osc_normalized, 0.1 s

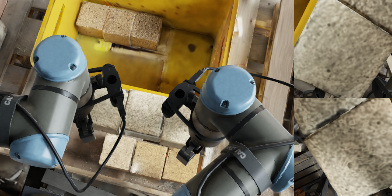R 282 -98 349, -9 0 -100, 88 -46 -8, 72. L 271 166 350, -9 -1 -100, -84 -54 8, 72. Camera 129 -19 1151, 27 7 -96, 25 -97 0

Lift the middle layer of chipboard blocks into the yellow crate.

[0.115, 0.058, 0.003, 0.001, 0.003, -0.005, -0.63, 0.114, 0.057, 0.005, 0.000, 0.000, 0.000, -0.63]
